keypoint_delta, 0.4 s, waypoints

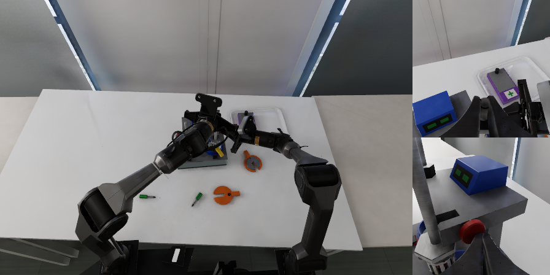R 80 796 552, -88 26 40, 41 0 91, 0. L 40 635 512, 31 48 82, 94 -1 -35, 10. Camera 960, 1 84 55, 100 -1 0

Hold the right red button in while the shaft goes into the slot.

L500506517490501504509500497
